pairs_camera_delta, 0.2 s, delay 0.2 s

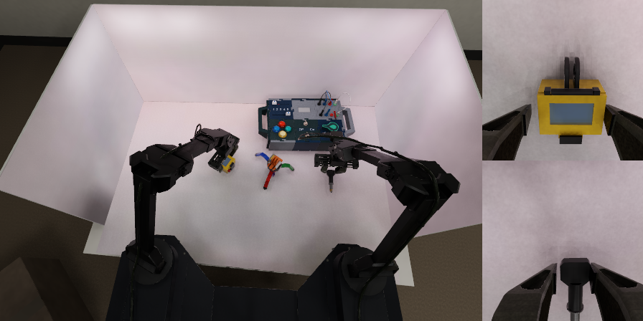R 353 44 939, 14 44 89, 98 6 -19, 29. L -60 5 972, 1 42 91, 54 -77 35, 68. Camera 922, -1 -42 -91

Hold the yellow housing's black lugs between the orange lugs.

R: position x=+0 y=+0 z=+0 rotation rx=-0.1 ry=-0.1 rz=-0.1 grip=-11 | L: position x=+0 y=+5 z=+11 rotation rx=+0.0 ry=-0.1 rz=-0.1 grip=+1
